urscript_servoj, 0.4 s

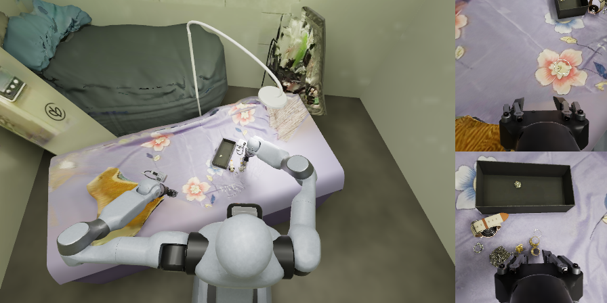R joints 21 80 -92 49 64 -36 -28, 664 -56 36, 27 14 -95, 91 -37 21, 28. L joints 58 -2 2 -114 -79 42 -5, 390 363 117, 34 -16 -93, -42 -91 0, 61. Camera -123 40 1439, 51 1 -86, 3 -100 1
servoj([0.3606, 1.3923, -1.6000, 0.8564, 1.1151, -0.6209, -0.4826]) # right
rq_move(175) # right
servoj([1.0157, -0.0312, 0.0283, -1.9815, -1.3797, 0.7349, -0.0941]) # left
rq_move(82) # left

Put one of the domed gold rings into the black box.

servoj([0.3677, 1.4155, -1.6636, 0.8328, 1.1723, -0.5869, -0.4764]) # right
rq_move(173) # right
rq_move(78) # left
